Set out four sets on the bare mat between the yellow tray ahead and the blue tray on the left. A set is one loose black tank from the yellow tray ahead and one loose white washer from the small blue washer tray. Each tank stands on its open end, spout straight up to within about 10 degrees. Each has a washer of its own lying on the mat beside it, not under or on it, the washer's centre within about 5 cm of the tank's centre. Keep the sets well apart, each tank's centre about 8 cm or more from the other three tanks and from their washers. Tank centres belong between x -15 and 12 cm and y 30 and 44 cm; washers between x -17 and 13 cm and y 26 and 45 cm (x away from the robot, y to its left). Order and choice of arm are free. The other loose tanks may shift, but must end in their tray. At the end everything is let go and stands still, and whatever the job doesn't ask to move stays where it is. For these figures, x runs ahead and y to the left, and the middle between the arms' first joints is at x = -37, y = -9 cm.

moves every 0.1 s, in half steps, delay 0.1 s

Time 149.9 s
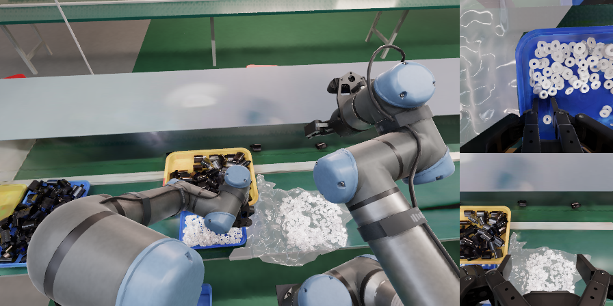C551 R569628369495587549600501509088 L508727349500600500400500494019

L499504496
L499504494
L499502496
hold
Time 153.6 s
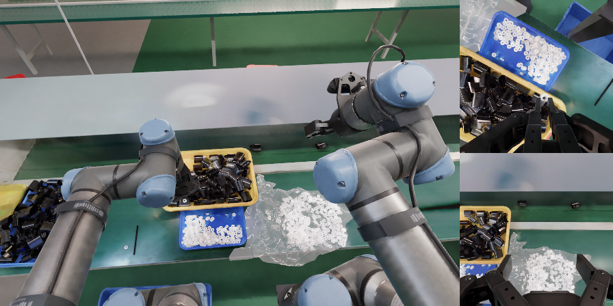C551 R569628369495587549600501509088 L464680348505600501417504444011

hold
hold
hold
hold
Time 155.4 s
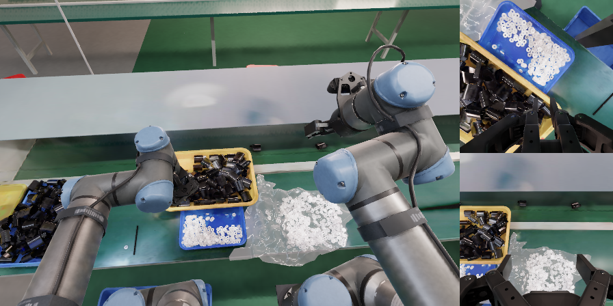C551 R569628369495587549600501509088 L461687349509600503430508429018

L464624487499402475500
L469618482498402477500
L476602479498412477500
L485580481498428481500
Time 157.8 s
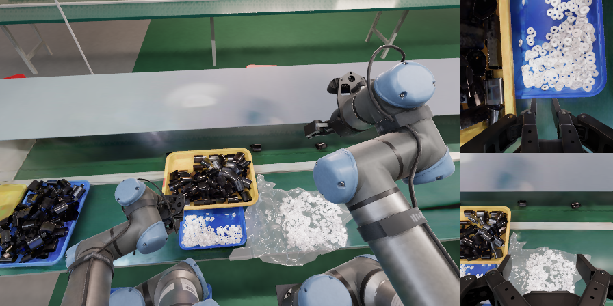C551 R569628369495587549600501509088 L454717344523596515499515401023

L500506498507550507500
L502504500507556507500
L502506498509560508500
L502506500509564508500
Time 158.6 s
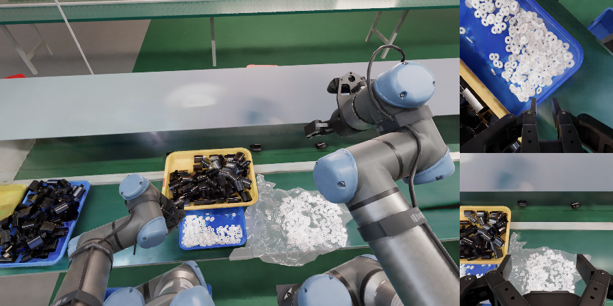C551 R569628369495587549600501509088 L454719344522597508433521429023

L504506499509564504500
L504506499507560504500
L502506500506556503500
L502504500506550503500
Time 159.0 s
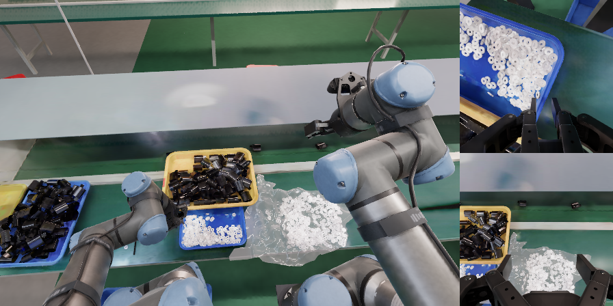C551 R569628369495587549600501509088 L455721344522598505410522461023

L502504500506544503500
L502504498506534503500
L500502500504526503500
L500502500502516500500
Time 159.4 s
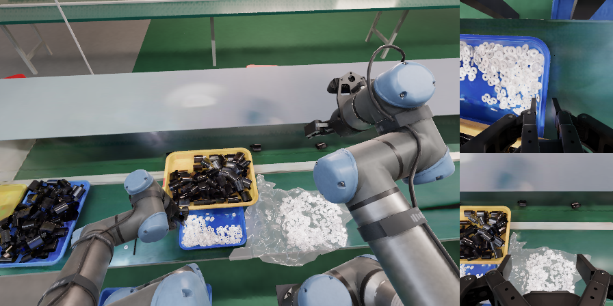C551 R569628369495587549600501509088 L455721344521598502403521487023

L502502500500508500500
hold
hold
hold
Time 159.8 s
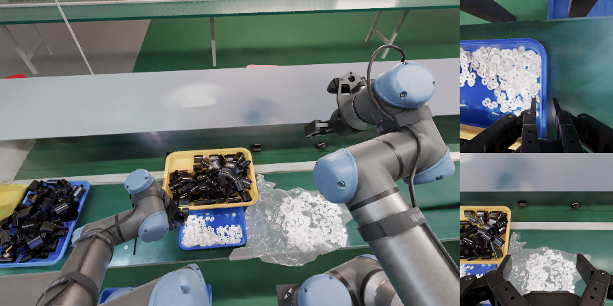C551 R569628369495587549600501509088 L455722343521598501402521492023

hold
L500502498488494500506
L501504494476486497506
L504506491468482498506
L504506491470482498500
L503504494480488500500
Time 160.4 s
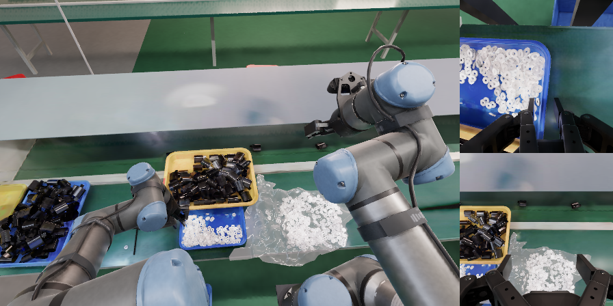C551 R569628369495587549600501509088 L456722343522597490404520481029

L501506496480488498500
L501506494478488498500
L501506494478488498500
L501504496486492499500
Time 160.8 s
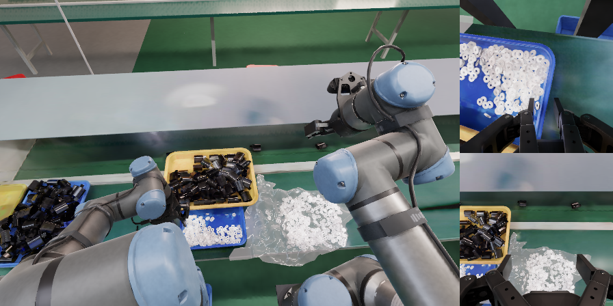C551 R569628369495587549600501509088 L456723342524595478406518471029

L503504496492496500500
L502504498492496500500
L501504496494498501500
L500504498
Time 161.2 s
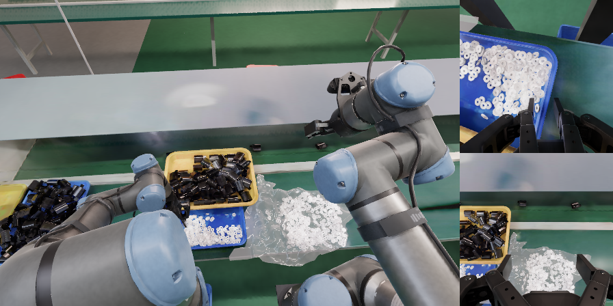C551 R569628369495587549600501509088 L456724342525593474407516467029

L500506498
L500508498
L500506498
L500506498
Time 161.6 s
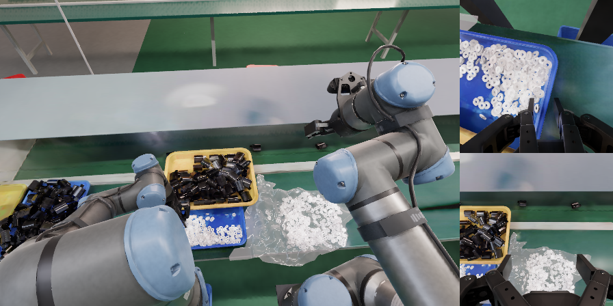C551 R569628369495587549600501509088 L456725342525593473407515467029

L500506500
L500506500
L500504498
hold
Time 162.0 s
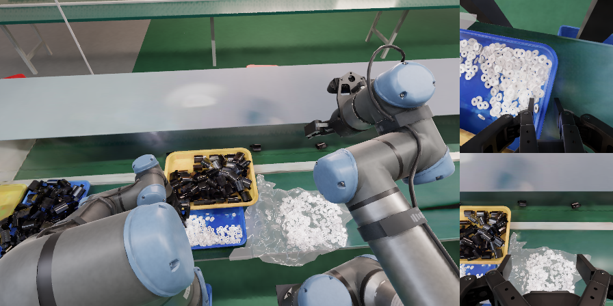C551 R569628369495587549600501509088 L456725342525593473407515467029

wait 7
L498500498
L498498500
hold
hold
hold
hold
L497496504516504503500
L496494507531506506500
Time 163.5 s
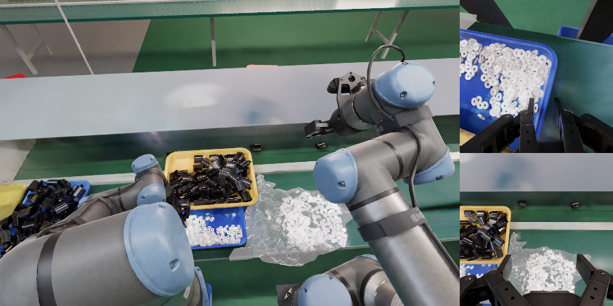C551 R569628369495587549600501509088 L456725342525593473407515467029

L496494507535506507500
L499496506527506505500
L497498506522506504500
L499498506522504504500
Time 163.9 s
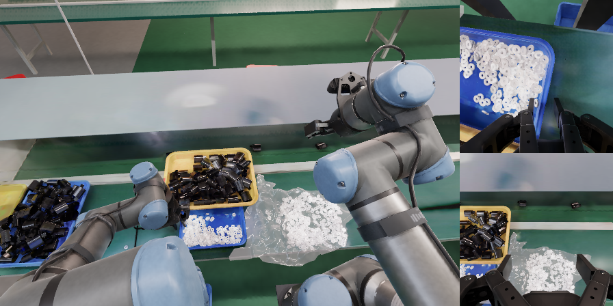C551 R569628369495587549600501509088 L455724343520597490405517474029

L499500506524504505500
L499500506526504505500
L499502506527506505500
L499502506527506505500
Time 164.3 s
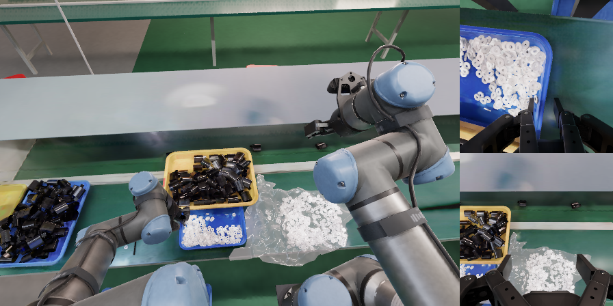C551 R569628369495587549600501509088 L455724344517598505404518479029

L499502506527506505500
L496502507527506505500
L499500506520504504500
L500500502510502502500
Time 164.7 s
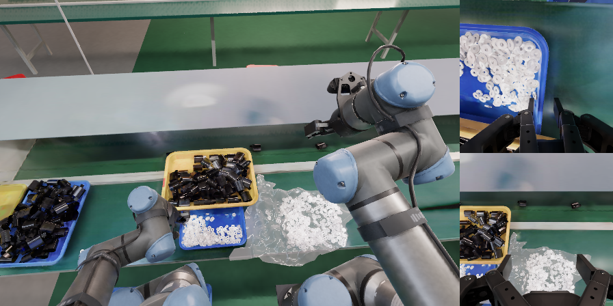C551 R569628369495587549600501509088 L454724345514597521403517486029

hold
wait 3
L502504498
L502504500
L502506500
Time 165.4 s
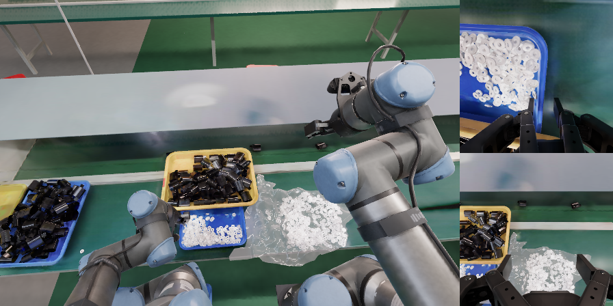C551 R569628369495587549600501509088 L454724346514596523402517487029

L502504500
L502504500
L502504500
L500504500
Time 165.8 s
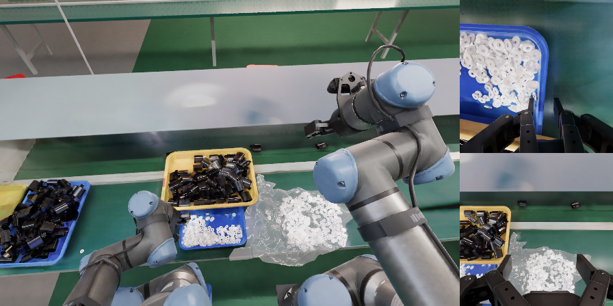C551 R569628369495587549600501509088 L454725346514596523402517487029

L500504500
hold
L502504500
hold
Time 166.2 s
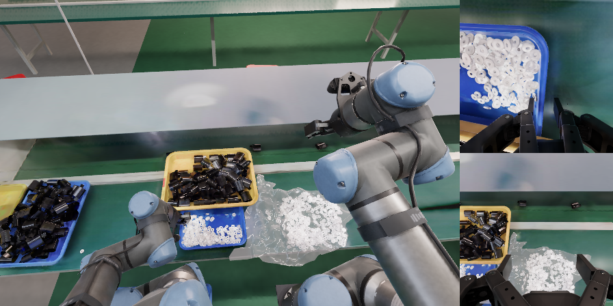C551 R569628369495587549600501509088 L454726346514596523402517487029

hold
L500502498
hold
L500504500
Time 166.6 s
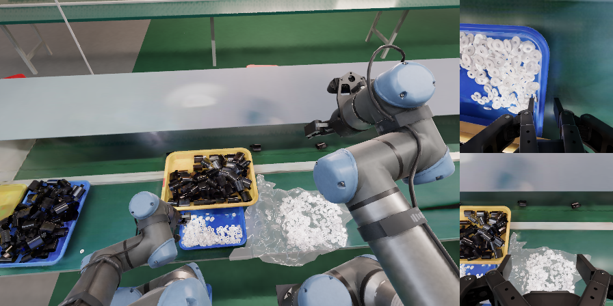C551 R569628369495587549600501509088 L455726346514596523402517487029

hold
hold
L500502500
hold
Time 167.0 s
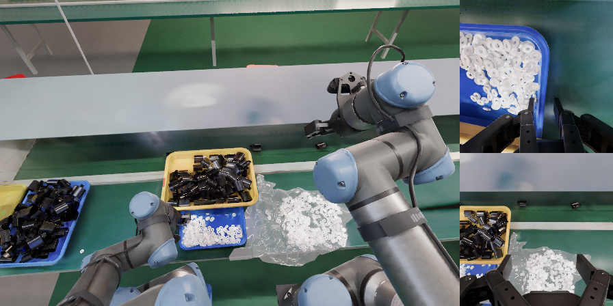C551 R569628369495587549600501509088 L455726346514596523402517487029

hold
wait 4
L500500498
L498500498
hold
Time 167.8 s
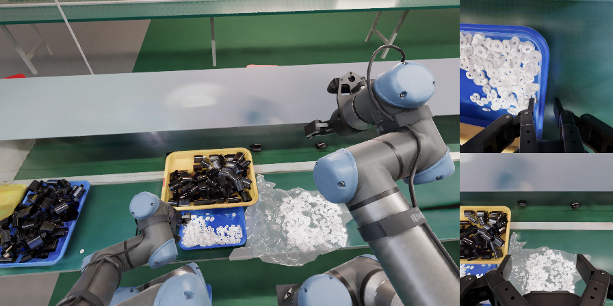C551 R569628369495587549600501509088 L455727346514596523402517487029

hold
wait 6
L498500502
hold
hold
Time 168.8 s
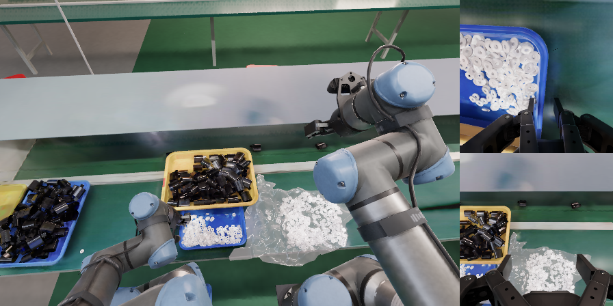C551 R569628369495587549600501509088 L454727345514596523402517487029

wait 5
L500500500
L498502500
hold
hold
hold
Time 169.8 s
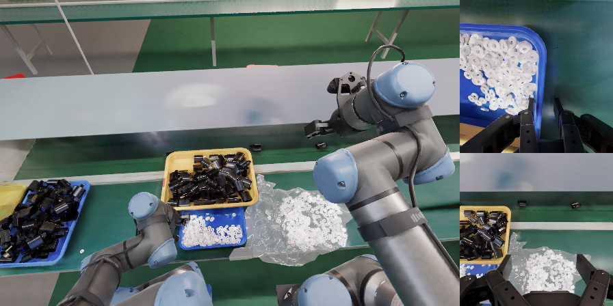C551 R569628369495587549600501509088 L454727346514596523402517487029

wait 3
L498500500
hold
hold
L498498500
L498496500
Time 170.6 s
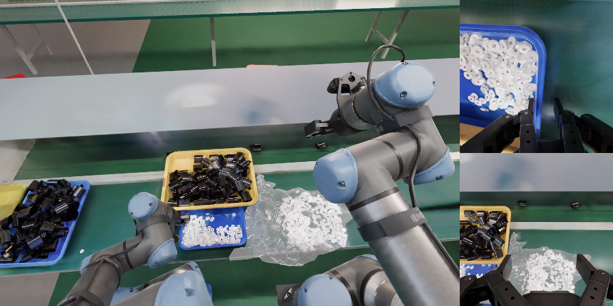C551 R569628369495587549600501509088 L454727346514596523402517487030

L496496499
L496496501
L498496502
L498496502
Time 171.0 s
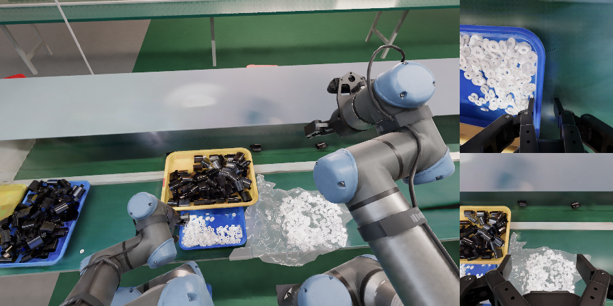C551 R569628369495587549600501509088 L454727345514596523402517487030

L498496502
L498498502
hold
hold
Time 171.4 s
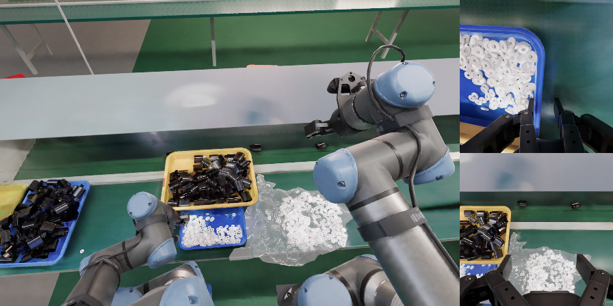C551 R569628369495587549600501509088 L453726345514596523402517487030

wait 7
L502498500
L504498501
L504498501
hold
L504500501
L504502499
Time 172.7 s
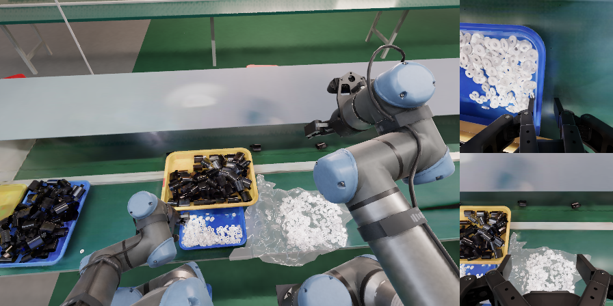C551 R569628369495587549600501509088 L454726346514596523402517487030

L504502499
L502504498
L502506498
L502506498
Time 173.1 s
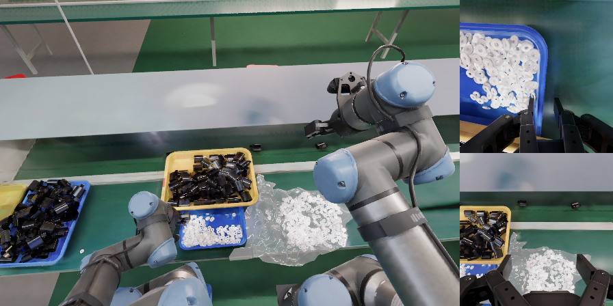C551 R569628369495587549600501509088 L454726346514596523402517487030

L500504498
hold
L498504498
hold
hold
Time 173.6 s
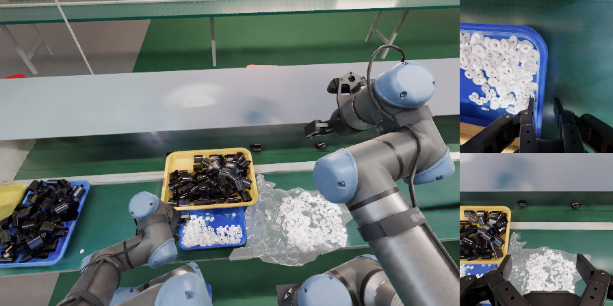C551 R569628369495587549600501509088 L454727346514596523402517487030

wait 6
L498500500
L496496499
L494492499
L494488501
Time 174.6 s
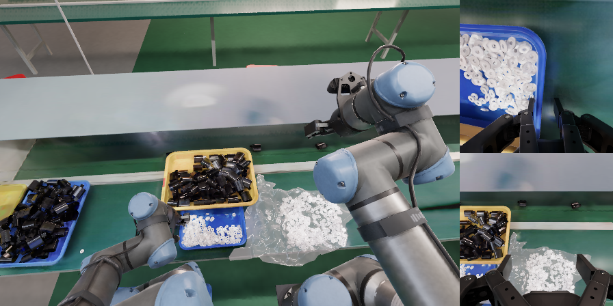C551 R569628369495587549600501509088 L454727345514596523402517487030

L491486502
L494490501
L496494499
hold
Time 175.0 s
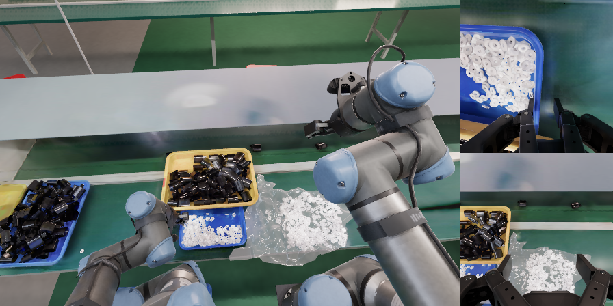C551 R569628369495587549600501509088 L453725345514596523402518487030

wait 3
L500500502
L502500502
L504500503
L504498501504500501500
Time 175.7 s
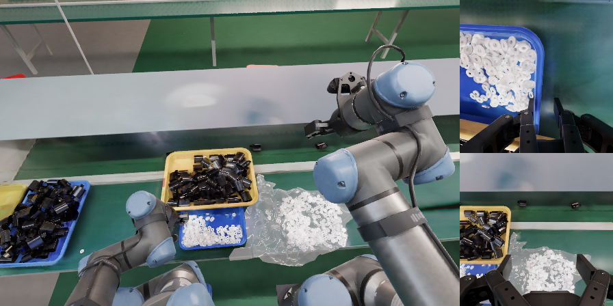C551 R569628369495587549600501509088 L453725345514596523402517487030

L504500501507500504500
L504500499509500504500
L506500499509500504500
L504500499508500502500
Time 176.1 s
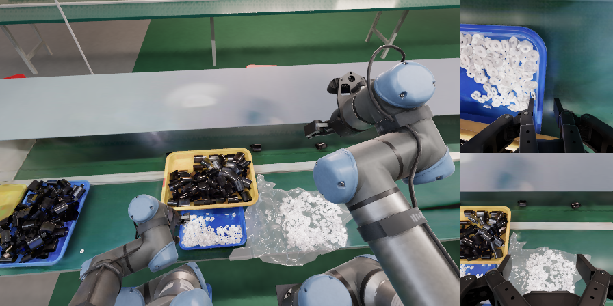C551 R569628369495587549600501509088 L454725346512595527402516487030

L504502501510500502500
L500504500510498502500
L500504500511498504500
L500504500507500504500
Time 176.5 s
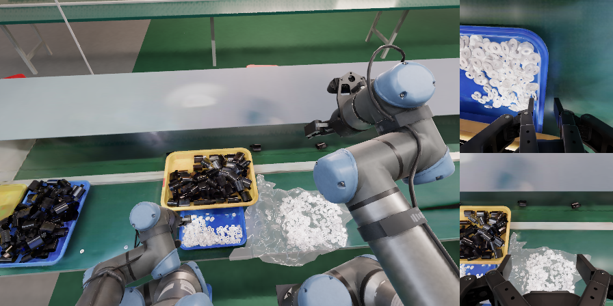C551 R569628369495587549600501509088 L454725345511594533402515488030

hold
hold
hold
hold
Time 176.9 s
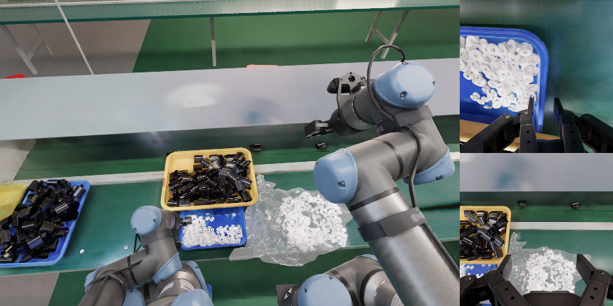C551 R569628369495587549600501509088 L455726346510593535402515489030

hold
L500502500
hold
L502504500
hold
L502504500
hold
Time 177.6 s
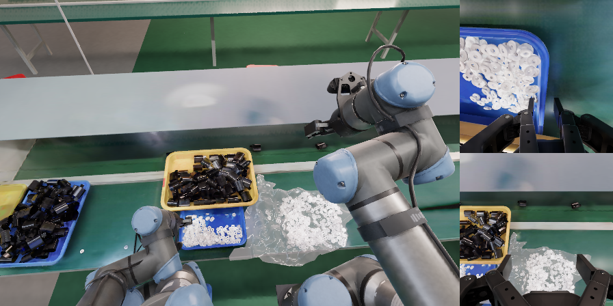C551 R569628369495587549600501509088 L455726346510593535402515489030

L500504500
hold
L500502500
L500500500
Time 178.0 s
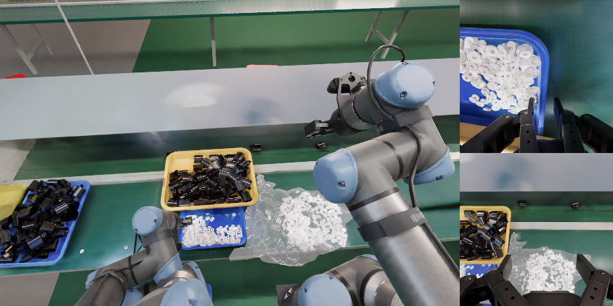C551 R569628369495587549600501509088 L455727346510593535402515489030

L502500500
hold
hold
hold
hold
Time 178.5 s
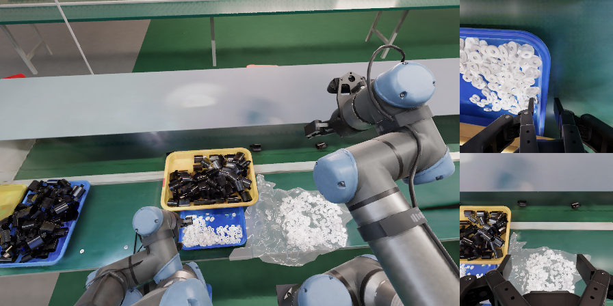C551 R569628369495587549600501509088 L455727346510593535402515489030

L498500500
hold
L498502500
L498502500
hold
L500500500
